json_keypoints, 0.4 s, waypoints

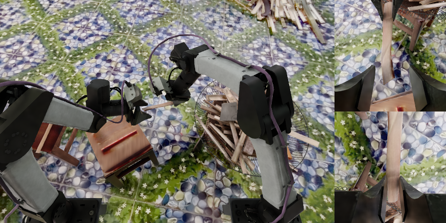R 397 -36 376, -15 46 -88, 95 32 1, 18. L 353 75 389, 30 -90 -31, -95 -31 0, 55. Camera 23 4 986, 47 -1 -88, 0 -100 2
{"right": {"points": [414.8, -91.3, 481.3, 378.7, -42.4, 376.1, 415.1, -30.2, 376.3]}, "left": {"points": [316.5, 183.4, 426.8, 317.0, 63.5, 389.1, 388.1, 87.0, 389.4]}}

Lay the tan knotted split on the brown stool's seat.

{"right": {"points": [414.7, -91.3, 481.3, 387.4, -39.4, 376.2, 406.3, -33.0, 376.3]}, "left": {"points": [319.1, 182.3, 423.2, 323.6, 63.3, 384.9, 390.5, 86.9, 385.1]}}
